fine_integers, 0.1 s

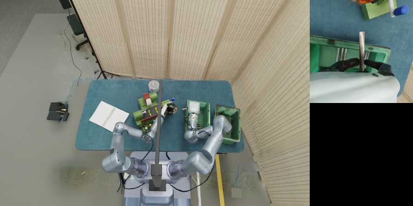R 450 -240 220, 23 3 -97, 97 9 23, 9, tips 1 107 99, -20 120 130, -26 79 87, -42 75 79, -59 69 78. L 441 -129 235, 16 -99 0, 99 16 0, 22, tips 2 93 115, 21 117 144, 30 69 105, 44 68 91, 58 62 77. Camera -152 -7 1407, 48 3 -88, 3 -100 -2
45046,-23972,21972,20060,21999,2624,873,119,10689,9864,-1984,12017,12957,-2598,7860,8683,-4161,7450,7873,-5889,6896,7761,44106,-12889,23479,10951,12784,-10911,2235,165,9308,11478,2104,11742,14401,2970,6864,10532,4402,6803,9090,5810,6208,7657

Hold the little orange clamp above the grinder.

44368,-26828,20588,21101,22131,1506,0,111,10683,9891,-1982,12003,12952,-2598,7860,8683,-4160,7450,7872,-5889,6896,7761,44128,-12862,23500,10953,12770,-10901,0,167,9303,11487,2104,11745,14401,2966,6862,10519,4402,6803,9090,5808,6209,7650
